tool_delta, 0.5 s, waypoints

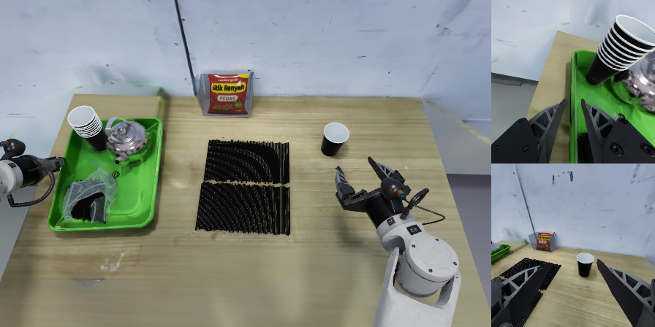R 252 639 362, -24 24 94, 97 2 24, 82. L -520 766 446, 13 75 65, 97 -22 6, 31. Camera 832, 0 87 50, 100 0 0

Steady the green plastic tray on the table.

L503502548499500500469
